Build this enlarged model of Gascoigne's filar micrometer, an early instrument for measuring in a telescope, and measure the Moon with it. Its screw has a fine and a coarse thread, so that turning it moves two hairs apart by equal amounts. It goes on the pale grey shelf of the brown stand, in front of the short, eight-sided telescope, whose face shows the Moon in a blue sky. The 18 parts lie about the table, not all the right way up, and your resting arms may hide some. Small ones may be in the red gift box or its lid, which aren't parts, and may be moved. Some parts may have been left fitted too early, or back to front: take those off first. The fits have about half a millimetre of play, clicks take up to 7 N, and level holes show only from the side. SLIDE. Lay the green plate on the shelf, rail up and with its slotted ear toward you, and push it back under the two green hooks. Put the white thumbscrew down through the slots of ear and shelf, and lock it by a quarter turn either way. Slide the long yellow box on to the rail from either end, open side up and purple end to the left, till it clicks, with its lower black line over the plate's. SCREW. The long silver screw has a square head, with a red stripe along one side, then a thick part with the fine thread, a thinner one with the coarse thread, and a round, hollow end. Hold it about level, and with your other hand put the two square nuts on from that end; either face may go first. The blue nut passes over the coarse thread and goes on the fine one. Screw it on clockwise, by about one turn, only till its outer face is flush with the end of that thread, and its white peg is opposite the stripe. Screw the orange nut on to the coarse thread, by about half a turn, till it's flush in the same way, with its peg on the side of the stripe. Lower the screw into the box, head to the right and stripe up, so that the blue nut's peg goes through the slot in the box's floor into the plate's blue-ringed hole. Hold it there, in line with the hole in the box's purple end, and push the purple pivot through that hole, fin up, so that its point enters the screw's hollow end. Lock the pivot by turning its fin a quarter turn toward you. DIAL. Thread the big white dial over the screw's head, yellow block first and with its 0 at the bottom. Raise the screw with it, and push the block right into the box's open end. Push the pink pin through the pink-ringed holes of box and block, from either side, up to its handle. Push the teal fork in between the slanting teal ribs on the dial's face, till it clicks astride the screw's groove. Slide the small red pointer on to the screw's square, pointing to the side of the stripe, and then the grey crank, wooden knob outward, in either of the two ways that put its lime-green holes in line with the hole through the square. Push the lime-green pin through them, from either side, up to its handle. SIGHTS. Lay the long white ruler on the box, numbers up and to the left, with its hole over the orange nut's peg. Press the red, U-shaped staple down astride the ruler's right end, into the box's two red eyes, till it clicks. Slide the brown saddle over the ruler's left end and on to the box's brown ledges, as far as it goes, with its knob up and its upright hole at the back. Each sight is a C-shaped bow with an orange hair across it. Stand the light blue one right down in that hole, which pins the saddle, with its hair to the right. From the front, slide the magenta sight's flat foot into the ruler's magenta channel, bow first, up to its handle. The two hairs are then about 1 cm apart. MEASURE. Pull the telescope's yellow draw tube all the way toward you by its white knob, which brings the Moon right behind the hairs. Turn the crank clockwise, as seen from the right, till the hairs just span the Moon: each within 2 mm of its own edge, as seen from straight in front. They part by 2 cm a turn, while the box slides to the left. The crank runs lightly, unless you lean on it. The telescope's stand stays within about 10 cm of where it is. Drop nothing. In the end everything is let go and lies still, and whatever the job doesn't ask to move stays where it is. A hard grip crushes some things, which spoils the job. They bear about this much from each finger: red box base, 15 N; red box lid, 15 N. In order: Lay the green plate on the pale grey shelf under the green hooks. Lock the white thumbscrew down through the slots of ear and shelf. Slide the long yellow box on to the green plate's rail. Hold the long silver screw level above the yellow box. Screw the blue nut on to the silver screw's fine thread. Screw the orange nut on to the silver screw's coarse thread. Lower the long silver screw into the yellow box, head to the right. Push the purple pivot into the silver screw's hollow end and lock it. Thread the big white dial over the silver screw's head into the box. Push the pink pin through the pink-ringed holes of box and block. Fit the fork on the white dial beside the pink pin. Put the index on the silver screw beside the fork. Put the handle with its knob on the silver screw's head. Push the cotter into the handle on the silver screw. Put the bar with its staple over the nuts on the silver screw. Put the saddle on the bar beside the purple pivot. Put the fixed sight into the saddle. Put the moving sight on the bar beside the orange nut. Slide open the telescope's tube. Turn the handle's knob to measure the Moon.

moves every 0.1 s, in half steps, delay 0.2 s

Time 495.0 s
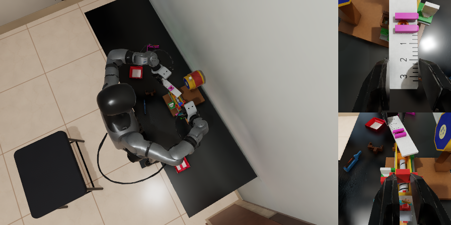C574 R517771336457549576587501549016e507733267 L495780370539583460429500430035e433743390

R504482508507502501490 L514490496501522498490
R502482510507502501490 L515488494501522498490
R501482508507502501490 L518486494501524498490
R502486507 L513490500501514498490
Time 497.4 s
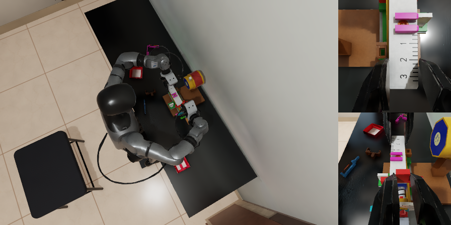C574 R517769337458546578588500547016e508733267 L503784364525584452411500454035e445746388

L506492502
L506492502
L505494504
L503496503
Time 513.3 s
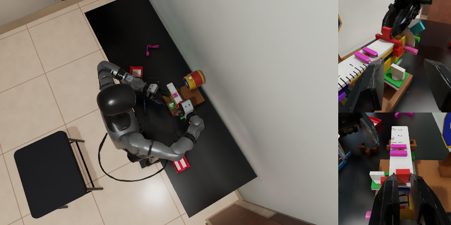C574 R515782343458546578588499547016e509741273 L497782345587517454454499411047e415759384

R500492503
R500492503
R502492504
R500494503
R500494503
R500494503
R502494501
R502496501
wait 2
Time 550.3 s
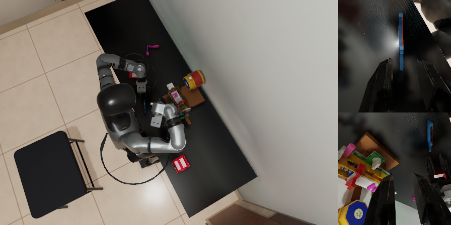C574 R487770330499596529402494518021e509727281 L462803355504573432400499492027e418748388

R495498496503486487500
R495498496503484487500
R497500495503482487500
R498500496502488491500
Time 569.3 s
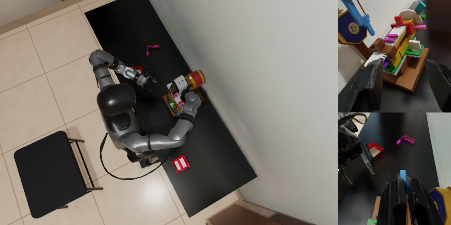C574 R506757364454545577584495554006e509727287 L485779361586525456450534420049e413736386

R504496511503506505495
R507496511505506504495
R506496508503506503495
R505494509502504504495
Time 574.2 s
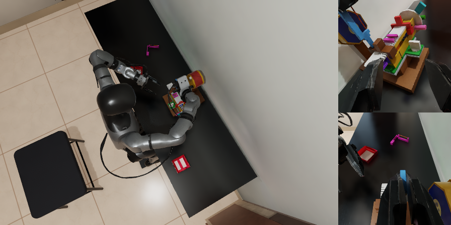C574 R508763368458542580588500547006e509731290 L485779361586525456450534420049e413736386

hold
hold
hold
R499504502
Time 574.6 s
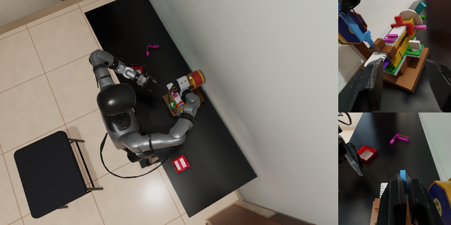C574 R508763368458542580588500547006e509732290 L485779361586525456450534420049e413736386

R497506500500502500495
R497510500
R498506499
R501506498
R498508499
R500510500
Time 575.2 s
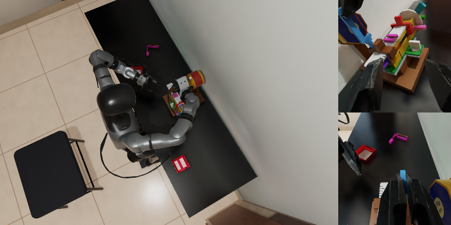C574 R508765368459542581589499546006e509732290 L485779361586525456450534420049e413736386

R498506499
R498508499
R500508500
R500510500
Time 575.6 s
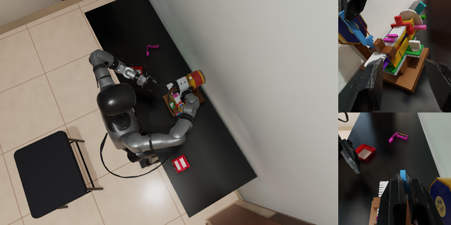C574 R508766368459542581589499545006e509733290 L485779361586525456450534420049e413736386

R500508500
hold
hold
hold
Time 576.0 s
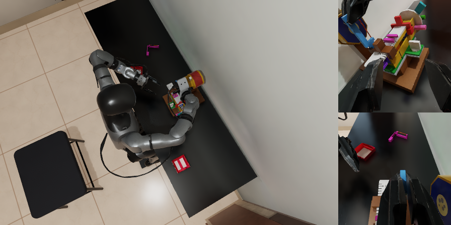C574 R509767368459542581589499545006e509734290 L485779361586525456450534420049e413736386

hold
R497502500
R496506499498498499495
R496506499
R496508499
R498508499
R498508499
R498506499
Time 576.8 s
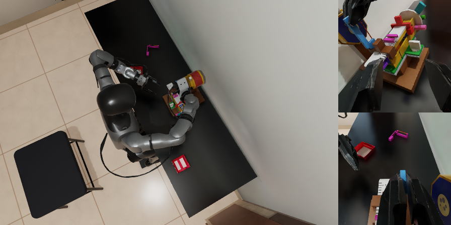C574 R508768368459542581589499546006e509734290 L485779361586525456450534420049e413736386

R498504499
R498504499
R498504499
R498504499
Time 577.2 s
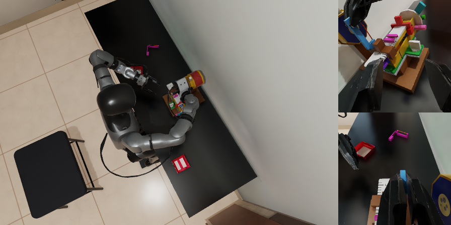C574 R508769368459542581589499546006e509735290 L485779361586525456450534420049e413736386

R498504499
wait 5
R498502499499500502516
R498502499499500502516
R500500500500500500512
R502488504
R502488504
R502490504
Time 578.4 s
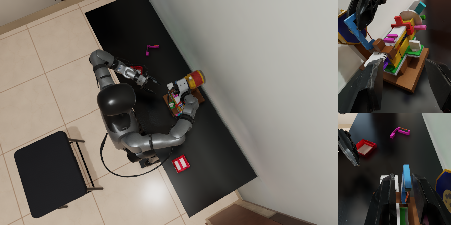C574 R508771367458544580589501546020e509735290 L485779361586525456450534420049e413736386

R502492504
R502494501
R502496501
hold
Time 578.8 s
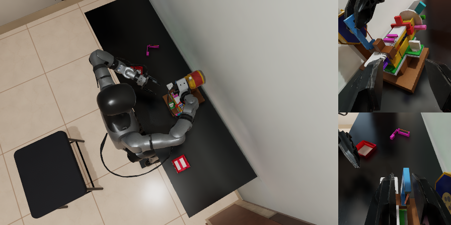C574 R508770368458543580589500546020e509735290 L485779361586525456450534420049e413736386

hold
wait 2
R506492492500500500540 L498502509506502502479
R510482485500500500540 L497506516511502506479
R512478479500500500525 L495508522514504509488
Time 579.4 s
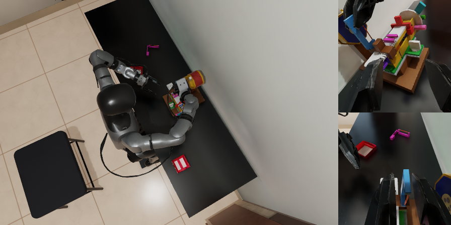C574 R508769368458543580589499546027e509734290 L485779361586525456450534420045e413736386

R506478479499498502506 L498506522514502509500
R506478479 L498506524514502509500
R504480483 L499504520511502506500
R502488478503502505500 L499504523511500506500
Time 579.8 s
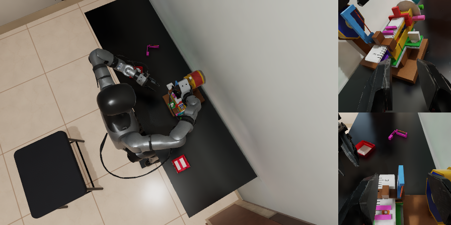C574 R511765365459543580589498546059e509732287 L483781363583533456445537425030e414733386

R499496473505504507500 L499504523512500507500
R500500469508506506500 L500504526515502507500
R500504469508506506500 L500506526513502506500
R497504469508506506500 L498506527513502506500
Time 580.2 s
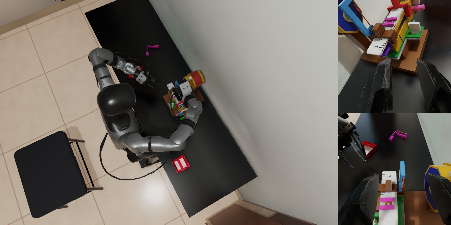C574 R512763360460542581589498545059e509731282 L482782366581540457442539428030e414731386

R497502472506506505500 L500504526512500507500
R497506472506506505500 L499502523512500507500
R497512472506506505500 L499502523511500506500
R497516469506506505500 L499502523512500504500
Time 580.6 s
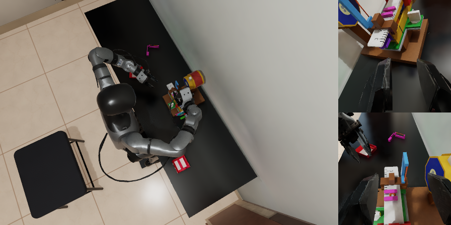C574 R512763354462538585591498541059e509731276 L481783369578547458439541433030e415729385

R496516471507506504500 L501502524512500504500
R497518469506506505500 L501504524513502506500
R497516469506506505500 L499504523513502506500
R497516469506506505500 L499504523513502506500
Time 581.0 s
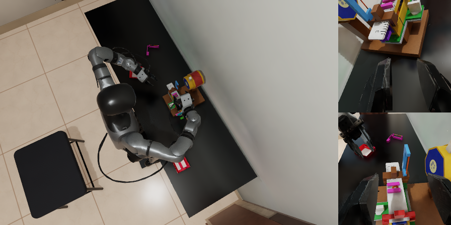C574 R513765349466533588593498537059e508733270 L481784372575552460436543436030e415728385

R495514478505504504500 L500502518510500503500
R495514478505504504500 L500502518510500503500
R496516473506504505500 L499502520512502504500
R498518467506506505500 L499502523513502506500
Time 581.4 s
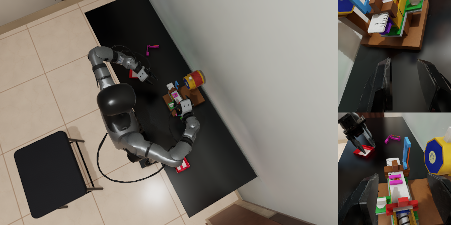C574 R513767345469529590594498533059e507735265 L480785374573557462434544439030e415727385

R497518469507506504500 L500502526513502506500
R495516468507506504500 L500502526513502506500
R495518468506506505500 L500502526513502506500
R497516466506506505500 L498502524513502506500
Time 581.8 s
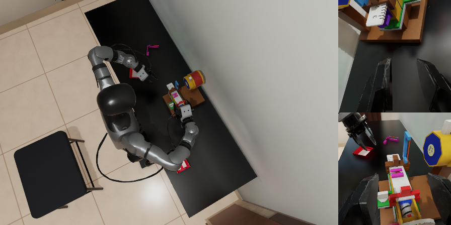C574 R513769340472525593596498530059e505736262 L479786377570562464431544442030e415726384

R496514476505504504500 L501502521510500503500
R496510486 L500502526515502507500
R494508495 L499506533519502508500
R494510495 L496508540522504511500
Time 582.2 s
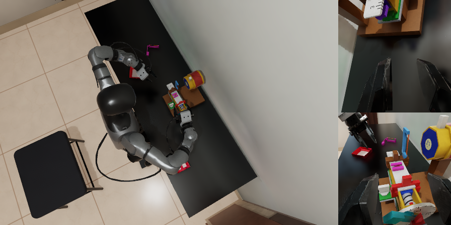C574 R514770335475521595597498526059e504738258 L478788379567566467429545446030e416726384

R494510495 L497506539521504509500
R494510495 L497506539522504511500
R495508496 L497506539522502511500
R498504499 L497506542524502512500
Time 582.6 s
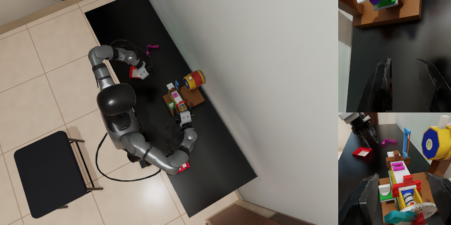C574 R513771335475520595596498526059e504738258 L477790384561574472424545453030e416726384

L498504537521502509500
L497504539521504509500
L497504542522504511500
L497504544524504512500
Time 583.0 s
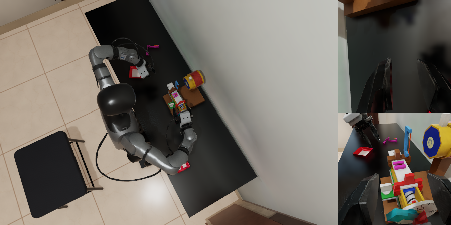C574 R513771335474521594596499526059e504738258 L475792390554582480419543461030e416727385

L498502540522502511500
L498502540522502508500
L497502542524502509500
L497504544525504510500
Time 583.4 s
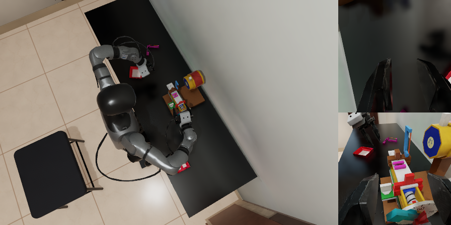C574 R513771335474521594596499526059e504738258 L474794394547587487415541468030e415729385

L497502542522502511500
L497500542521502509500
L497500544522502511500
L497502544525504510500
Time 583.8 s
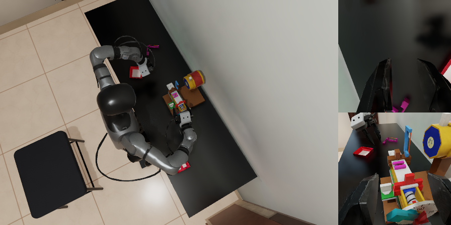C574 R513771335474521594596499526059e504738258 L472796399540591495411538475030e415731386

L497500542524502509500
L496500543524502509500
L499500543524502509500
L497500544525504510500
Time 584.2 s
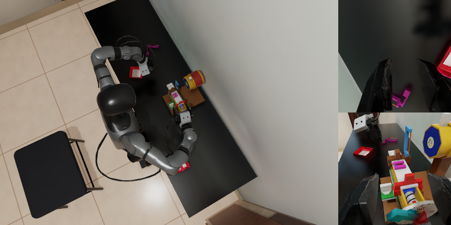C574 R513771335474521594596499526059e504738258 L471798404533594505408534482030e415734387

L494500542522502511500
L494502542522502511500
L491504542521502512500
L492502545524502512500e510508503
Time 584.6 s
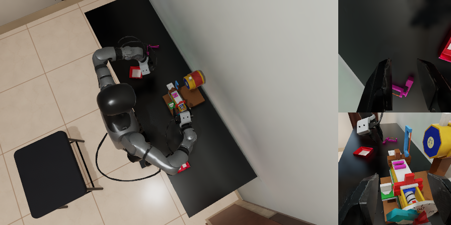C574 R513771335474521594596499526059e504738258 L470799410527595516405528489030e416738388

L493502541522502511500e510504503
L488506540521502512500
L487508541523502513500
L490504541523502513500
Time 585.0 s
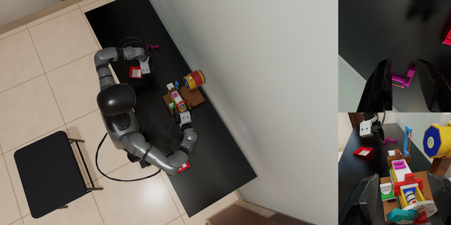C574 R513771335474521594596499526059e504738258 L469800415522594525403524495030e418740388

L492500538521502512500
L492500538521502509500
L495500535519502508500
L496498533518502507500
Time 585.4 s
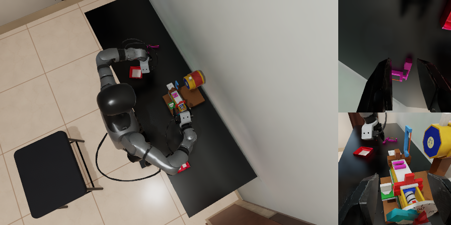C574 R513771335474521594596499526059e504738258 L467802420515593534401516500030e419742389

L499496530516500505500
L496496527513500506500
L498496524513500506500
L499494523512500504500
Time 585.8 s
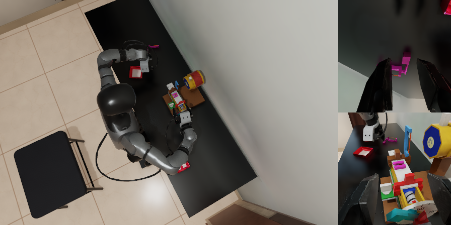C574 R513771335474521594596499526059e504738258 L466804424511590542401511503030e420744389

L499494520510500503500
L498494522510500503500
L499494520510500503500
L500494518509500502500
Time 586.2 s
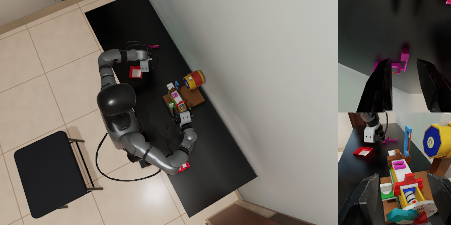C574 R513771335474521594596499526059e504738258 L465804426508588546400507504030e421745389

L502494520510500500500
L502494520510500500500
L503494518509500502500
L502492520510500500500
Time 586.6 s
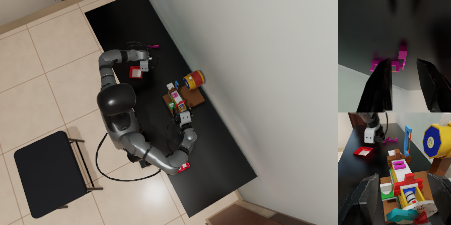C574 R513771335474521594596499526059e504738258 L465805428506587549400504506030e421746389

L500494518510500503500
L500494518510500503500
L500494518510500503500
L499492520509500502500
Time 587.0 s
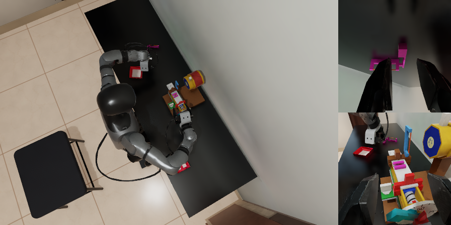C574 R513771335474521594596499526059e504738258 L465806430505585552400502507030e422747389

L500492516507500501500
L501492511
L504492508
L505492507
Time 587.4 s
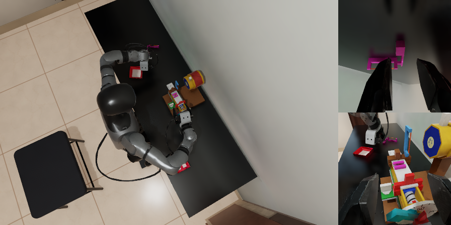C574 R513771335474521594596499526059e504738258 L464806431503584555400499507030e422747389

L504492508
L504492508
L505492507
L505494504
L503496503
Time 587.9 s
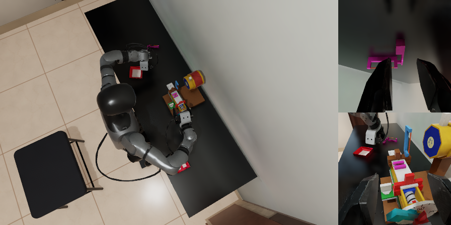C574 R513771335474521594596499526059e504738258 L464805432503583555400499507030e423747389

hold
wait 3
L501516508
L500530516
L499538517
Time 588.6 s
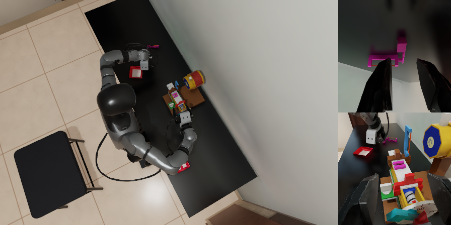C574 R513771335474521594596499526059e504738258 L464805432504583556400500507030e423748389

L493532515
L494526513
L494522511
L495518509
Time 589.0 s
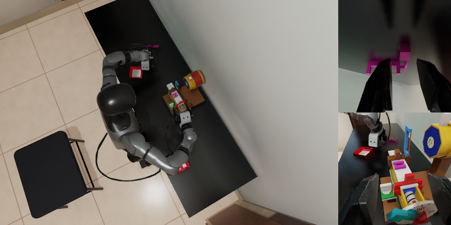C574 R513771335474521594596499526059e504738258 L465810435505583556400501507030e425751389

L495516509
L496514507
L496514505
L496514505
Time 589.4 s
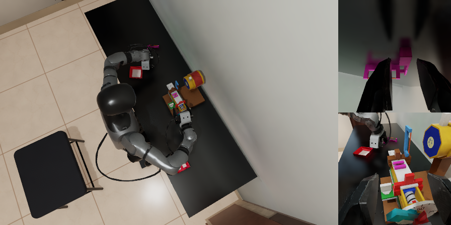C574 R513771335474521594596499526059e504738258 L465813437505583556400501507030e427753388

L496514505
L496510502
L494506501
L497504497
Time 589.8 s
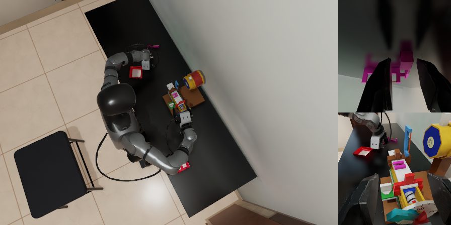C574 R513771335474521594596499526059e504738258 L465814438505583556400501507030e428754388

L497504497
L497504497
L497504497
L498504499
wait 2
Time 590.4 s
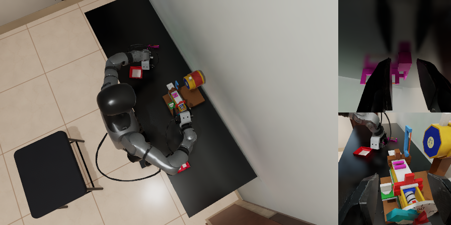C574 R513771335474521594596499526059e504738258 L465815438504583556400500507030e429754388

hold
L500500500500498500471
L500500500500498500471
L500500500500498500484
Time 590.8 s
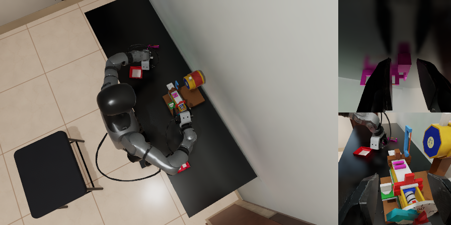C574 R513771335474521594596499526059e504738258 L465815438504583556400500507023e429754388

L500500500501500498488
L500500500500500500488
L499500502500500500488
L497500500
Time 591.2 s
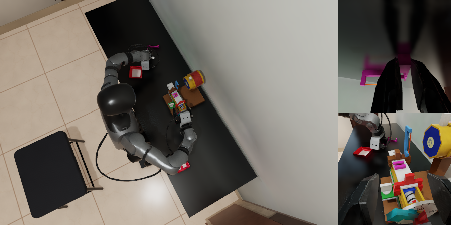C574 R513771335474521594596499526059e504738258 L465815438504583556400500507014e429755388

hold
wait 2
L500468500
L500436500
L501426483495504493490
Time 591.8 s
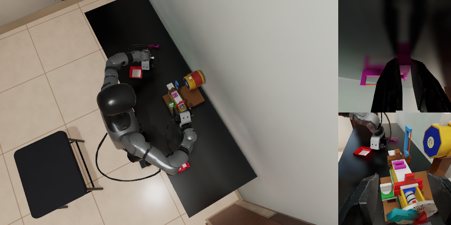C574 R513771335474521594596499526059e504738258 L464814438504582557400499507014e427753388

L510436462490508487490
L513458436483514476490
L519470420478518470490
L519482438483514473490
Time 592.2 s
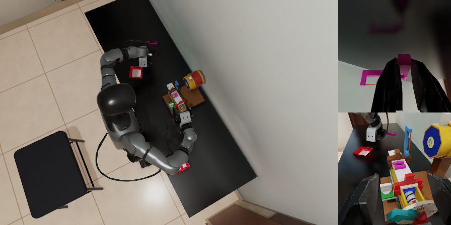C574 R513771335474521594596499526059e504738258 L462803434508584554401503510014e422745389

L523482434483516470490
L519486426480518468490
L511486439485514475490
L517490431482514472490
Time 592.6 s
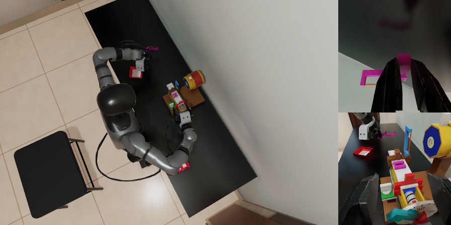C574 R513771335474521594596499526059e504738258 L463800424523586545403517518014e416736387

L508494424479514472490
L500492440482510480490
L500496433479512478490
L498496426477514474490
